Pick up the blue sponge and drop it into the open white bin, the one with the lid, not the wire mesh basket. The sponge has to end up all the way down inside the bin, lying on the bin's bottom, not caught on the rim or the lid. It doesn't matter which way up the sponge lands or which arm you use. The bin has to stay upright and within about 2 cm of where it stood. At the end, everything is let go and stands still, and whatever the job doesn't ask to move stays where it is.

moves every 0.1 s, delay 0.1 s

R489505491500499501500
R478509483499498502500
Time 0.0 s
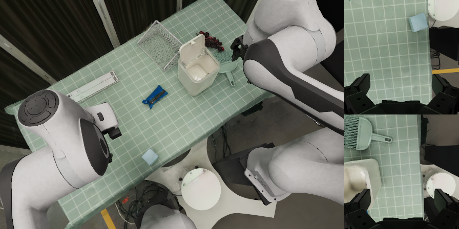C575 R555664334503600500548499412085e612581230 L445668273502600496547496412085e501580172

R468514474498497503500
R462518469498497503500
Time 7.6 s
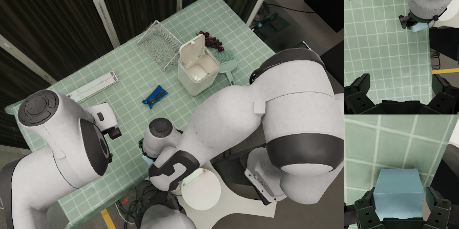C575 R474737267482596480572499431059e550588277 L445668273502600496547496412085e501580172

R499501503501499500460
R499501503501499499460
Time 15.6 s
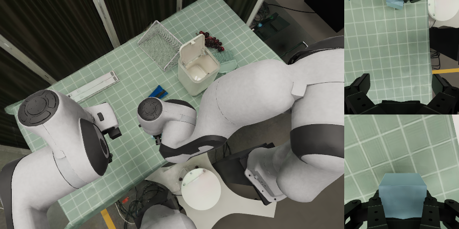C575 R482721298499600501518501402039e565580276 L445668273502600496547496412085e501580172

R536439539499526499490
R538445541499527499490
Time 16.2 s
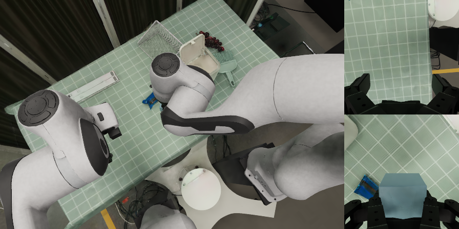C575 R496699320500600503477503403039e582574267 L445668273502600496547496412085e501580172

R531466534497523500490
R526471529497520500490
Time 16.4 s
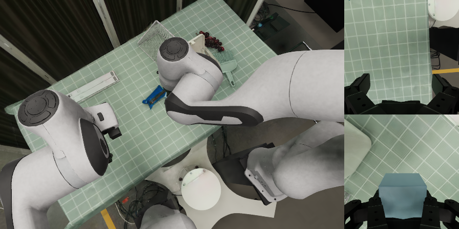C575 R499695326500600503468503405039e584573266 L445668273502600496547496412085e501580172

R526476527496519500490
R526479527496519500490
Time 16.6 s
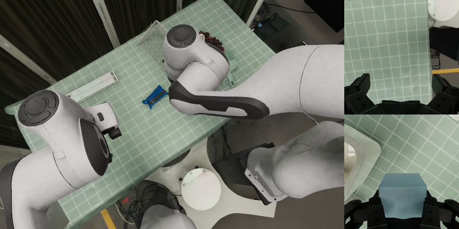C575 R503692332500600503459503409039e586573265 L445668273502600496547496412085e501580172

R527481527496519500490
R528485528496519500490
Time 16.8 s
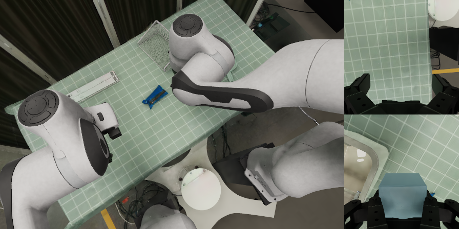C575 R508689338500600503448503415039e587573265 L445668273502600496547496412085e501580172

R530488529497519500490
R530491528497518500490
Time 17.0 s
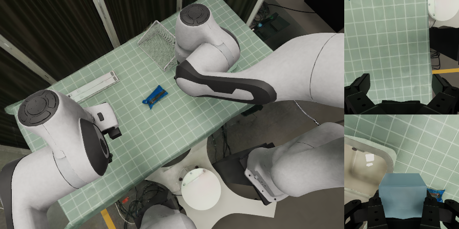C575 R513688344500600503440502420039e588573266 L445668273502600496547496412085e501580172

R528494526497518500490
R524497522497517500490
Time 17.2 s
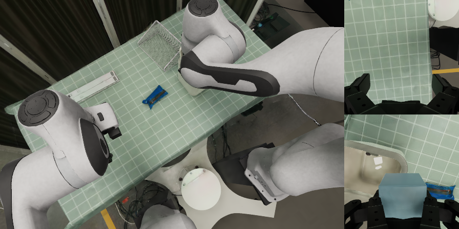C575 R517687349500600503433502426039e588573266 L445668273502600496547496412085e501580172

R519498518497515500490
R514499514497512500490
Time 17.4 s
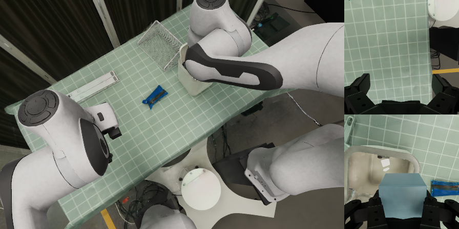C575 R521687352500600502427501432039e589573267 L445668273502600496547496412085e501580172

R508499509497508499490
R505499508497506499490
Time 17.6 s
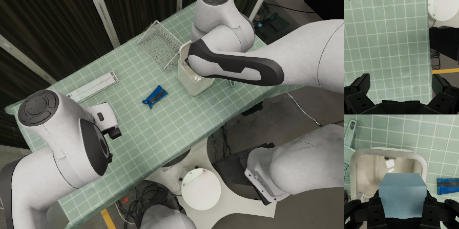C575 R523687354500600502423501436039e589573268 L445668273502600496547496412085e501580172

R504499507497505499490
R505499507497504499490
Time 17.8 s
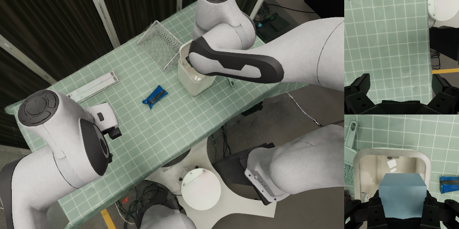C575 R524688356500600502422501438039e588573268 L445668273502600496547496412085e501580172

R506499507497504499490
R507499507497503499490
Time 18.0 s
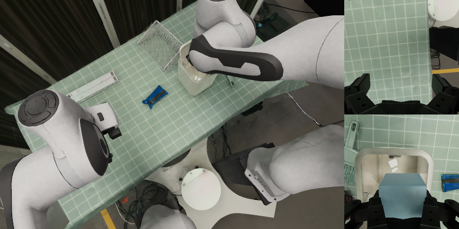C575 R524688357500600502421501439039e588573269 L445668273502600496547496412085e501580172

R507498506498503499490
R506498505498503499490
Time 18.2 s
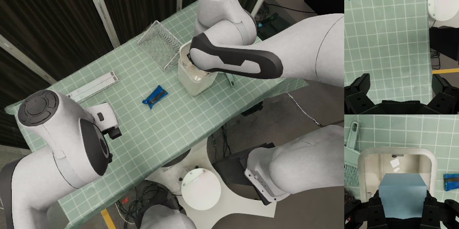C575 R525688358500600502419501441039e588573270 L445668273502600496547496412085e501580172

R504498503498502499490
R502498501
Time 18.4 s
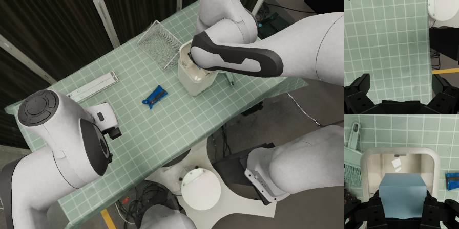C575 R526688359500600502418501442039e588573270 L445668273502600496547496412085e501580172

R501498500
R500497500
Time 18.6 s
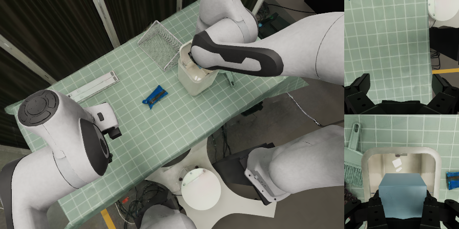C575 R526688359500600501418501442039e588573270 L445668273502600496547496412085e501580172

R500497500
R501497499
R500498499
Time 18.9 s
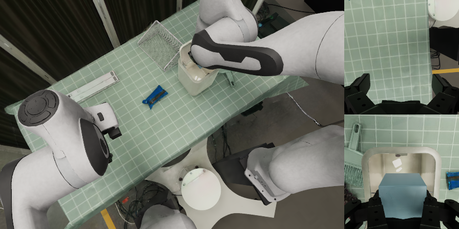C575 R526688359500600501418501443039e588573270 L445668273502600496547496412085e501580172

hold
hold
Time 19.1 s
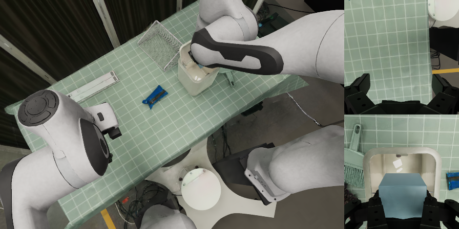C575 R526688359500600500418501443039e588573270 L445668273502600496547496412085e501580172

hold
hold
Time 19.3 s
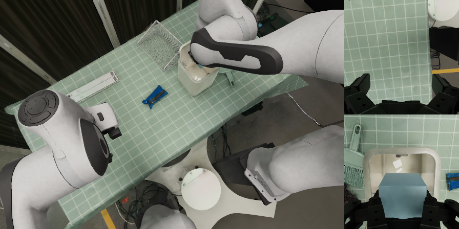C575 R526688359501600500418501443039e588573271 L445668273502600496547496412085e501580172

hold
hold
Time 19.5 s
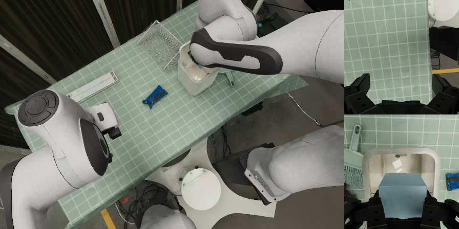C575 R526688359501600500418501442039e587573271 L445668273502600496547496412085e501580172

hold
R502515498
R503528495
R503528495
R502533497
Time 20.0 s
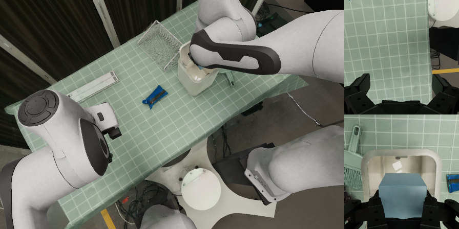C575 R527692358502600499418500442039e587574272 L445668273502600496547496412085e501580172

R501531499
R500528500
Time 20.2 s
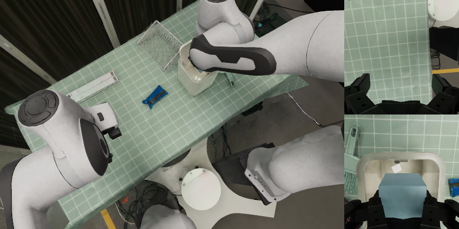C575 R527696358502600498418500442039e585574274 L445668273502600496547496412085e501580172

R500525500
R500519501
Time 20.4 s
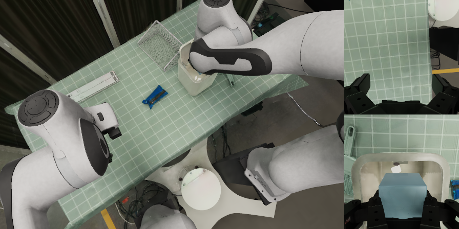C575 R527700357501600498418500442039e584575276 L445668273502600496547496412085e501580172

R500516501
R501513501
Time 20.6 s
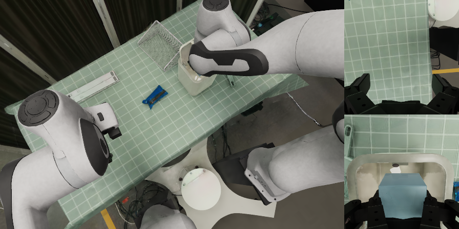C575 R527702357501600498418500442039e584575278 L445668273502600496547496412085e501580172

R501512501
R501512501
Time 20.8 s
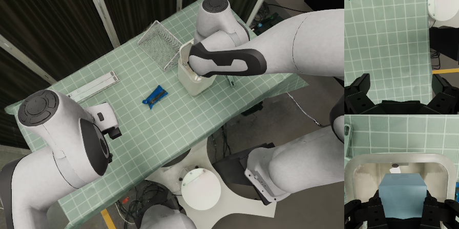C575 R527703358501600498418500443039e583575278 L445668273502600496547496412085e501580172

R501513500
R501513500
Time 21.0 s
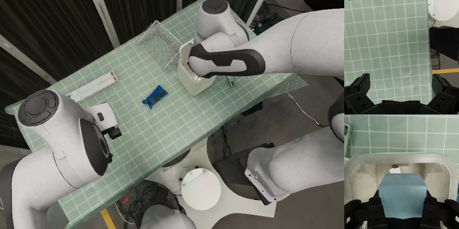C575 R527705358501600498418499443039e583576279 L445668273502600496547496412085e501580172

R501510500
R502507501
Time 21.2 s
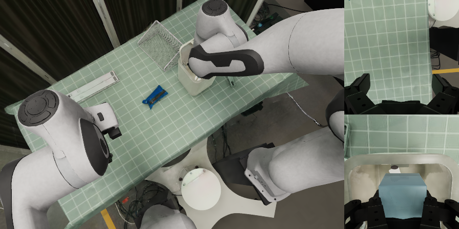C575 R527707357501600497418499443039e582576280 L445668273502600496547496412085e501580172

R502504501
R502503501
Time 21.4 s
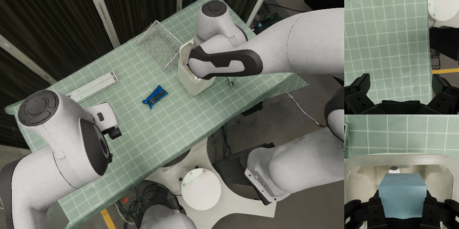C575 R527707357501600497418499443039e582576281 L445668273502600496547496412085e501580172

R501502501503500501490
R501502501
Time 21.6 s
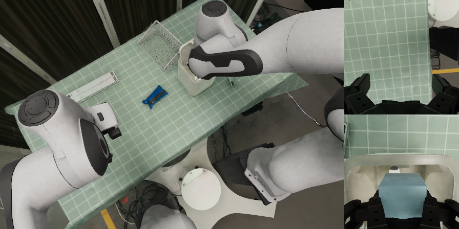C575 R527707358501600498418499443039e582576281 L445668273502600496547496412085e501580172

R502502500
R502501499
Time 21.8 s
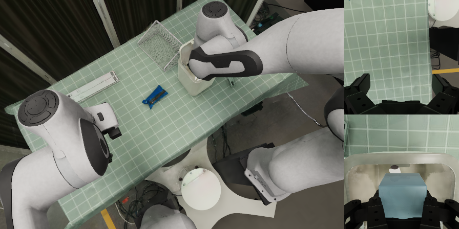C575 R527708358500600499418500442039e582576281 L445668273502600496547496412085e501580172

hold
hold
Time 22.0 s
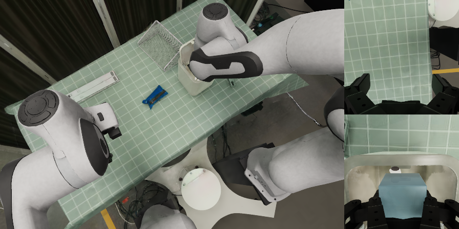C575 R527708358500600500418500442039e582576281 L445668273502600496547496412085e501580172

R501498500
R500498500
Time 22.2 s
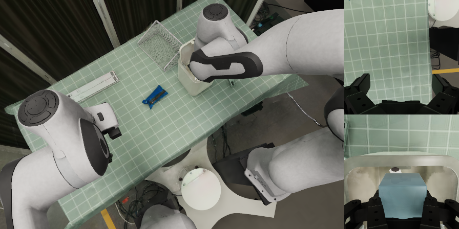C575 R527708358500600500418500442039e582576281 L445668273502600496547496412085e501580172

R501498500
R501498499
hold
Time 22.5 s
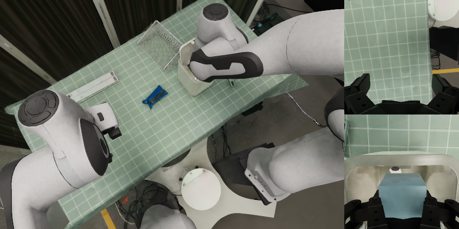C575 R527708358500600500418500443039e582576280 L445668273502600496547496412085e501580172

hold
hold
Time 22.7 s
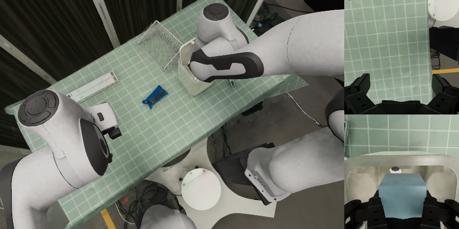C575 R527708358500600500418500443039e582576280 L445668273502600496547496412085e501580172

hold
R500500500500500500527
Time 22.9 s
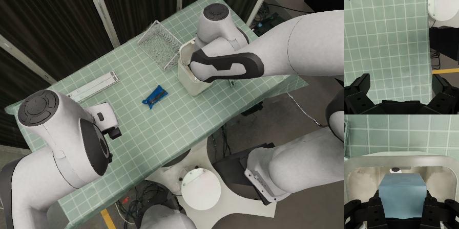C575 R527708358500600500418500443039e582576280 L445668273502600496547496412085e501580172

R500500500500500500527
R500500500500500500527
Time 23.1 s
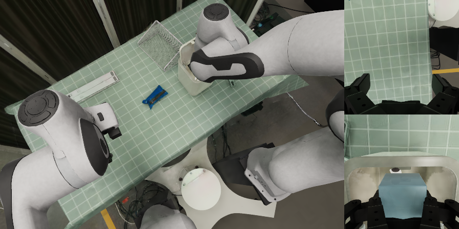C575 R527708358500600500418500443042e582576280 L445668273502600496547496412085e501580172

R500500500500500500521
R500500500500500500512
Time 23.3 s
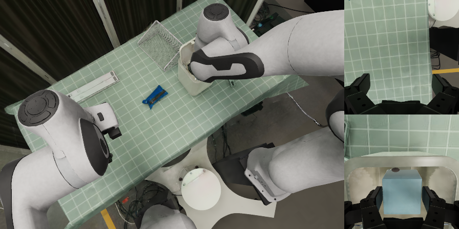C575 R527708358500600500418500443063e582576280 L445668273502600496547496412085e501580172

hold
hold
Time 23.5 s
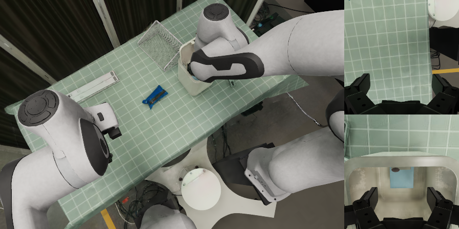C575 R527708358500600500418500443066e582576280 L445668273502600496547496412085e501580172

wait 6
R500488500
R500475500
R500454500
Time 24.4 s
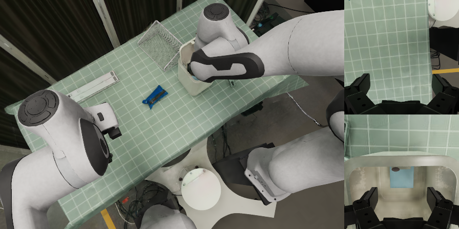C575 R527706358500600501418500443066e583575279 L445668273502600496547496412085e501580172

R500436499
R499422500499500500519
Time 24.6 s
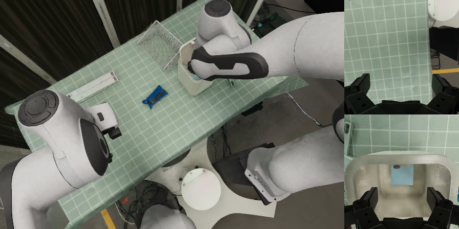C575 R527699358500600501418501443066e585574274 L445668273502600496547496412085e501580172

R499416499499500500519
R498439498498500501516
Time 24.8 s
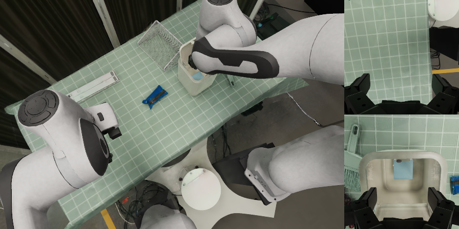C575 R528690358501600502418502443073e588573270 L445668273502600496547496412085e501580172

R498465497498499501507
R497489497497499501500
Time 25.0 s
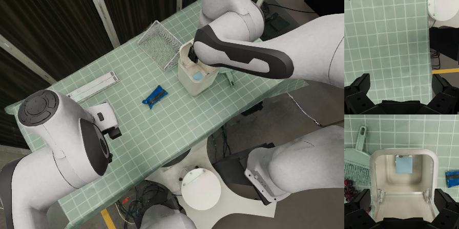C575 R528678358501600504418502443085e591573265 L445668273502600496547496412085e501580172

R497501497496499500500
R496504498495499500500
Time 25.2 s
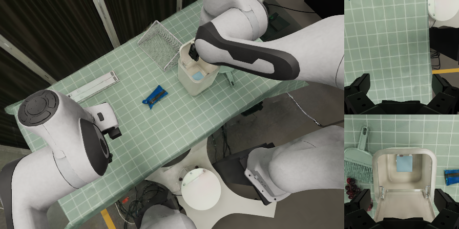C575 R528677358501600503418503443085e592573264 L445668273502600496547496412085e501580172

R496504498496499501500
R495502500496499501500
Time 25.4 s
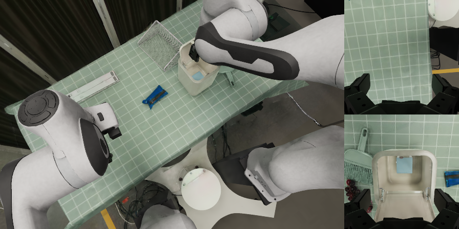C575 R528678357501600502418502443085e591573264 L445668273502600496547496412085e501580172

R495500501497499501500
R496499502
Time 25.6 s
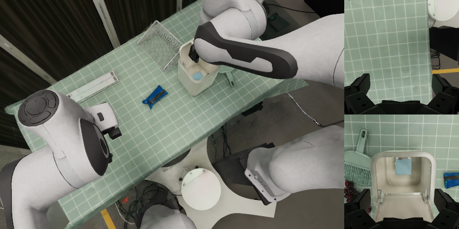C575 R528678357501600500418501443085e591573265 L445668273502600496547496412085e501580172

R497498501
R498499500
